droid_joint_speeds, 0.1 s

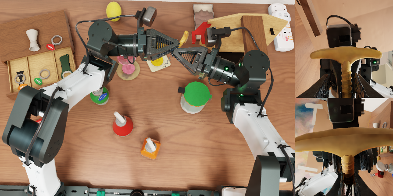R joints 0 89 46 47 -70 79, 372 -96 285, 36 93 2, 24 -7 -97, 10. L joints -24 116 74 57 67 -89, 394 -88 285, -1 -100 9, -25 9 96, 30. Camera 47 -26 869, 32 1 -95, 3 -100 0

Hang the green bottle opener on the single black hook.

[-0.09, -0.13, 0.09, -1.04, 0.07, -0.83, 1.00, 0.28, -0.15, -0.38, 0.22, 0.15, -0.06, 0.69]
